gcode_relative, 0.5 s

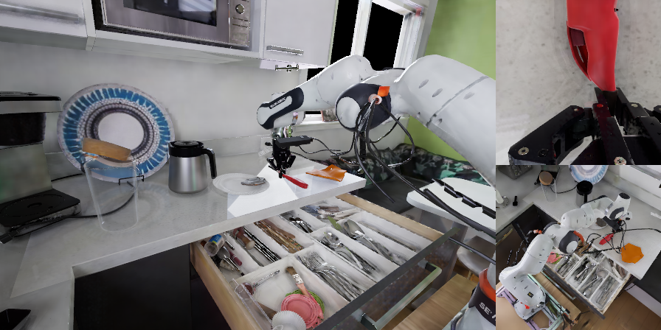R 751 -84 22, -10 -7 -99, 17 98 -9, 14. Camera -33 553 378, 82 -48 -30, -49 -87 4

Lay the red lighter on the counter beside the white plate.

G91 G1 X0.0 Y0.0 Z-0.2 A-0.1 B0.0 C0.0 S29.7
